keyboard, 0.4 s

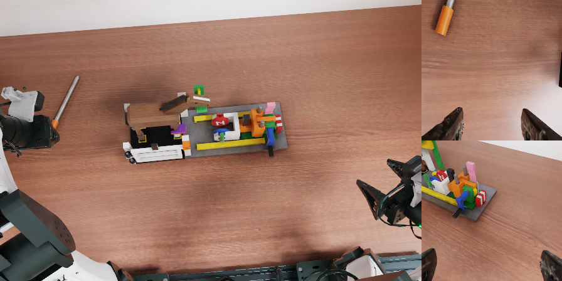R 351 692 171, -48 45 76, 85 0 53, 78. L -366 754 271, 14 96 24, 99 -16 7, 41. Camera 910, 1 94 33, 100 -1 0

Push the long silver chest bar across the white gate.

L> a32 f31 w33 i1 e9 j4
